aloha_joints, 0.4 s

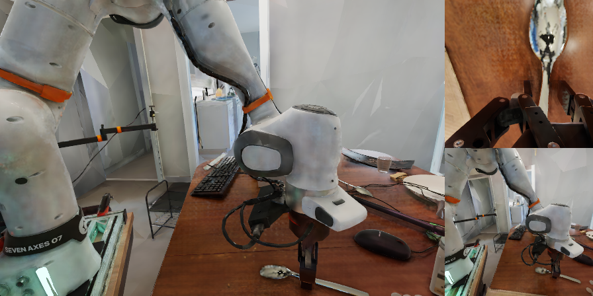R joints 16 30 -29 -132 35 155 -7, 488 -151 17, -1 0 -100, 59 81 0, 35. Camera 253 -460 407, 23 93 -28, 96 -26 -7
[0.283, 0.517, -0.510, -2.301, 0.617, 2.711, -0.116, 0.40]

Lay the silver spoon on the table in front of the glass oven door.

[0.283, 0.517, -0.510, -2.301, 0.617, 2.711, -0.116, 0.00]
